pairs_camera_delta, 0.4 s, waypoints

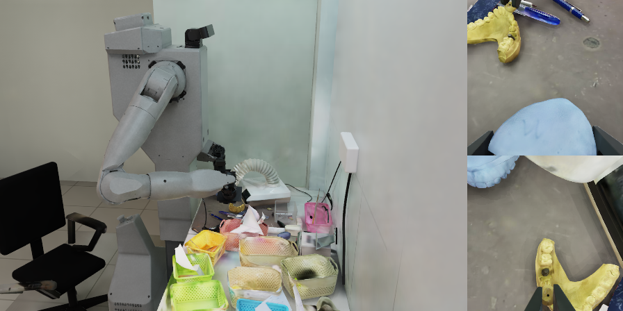R -13 197 1878, 5 43 90, 100 3 -7, 7. L -57 157 2014, 8 79 -61, -100 3 -8, 63. Camera 883, 0 -94 -34

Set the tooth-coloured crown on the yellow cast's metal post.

R: position x=+0 y=+0 z=+0 grip=-3 | L: position x=-3 y=+18 z=-20 rotation rx=-0.2 ry=+0.8 rz=+0.3 grip=-11
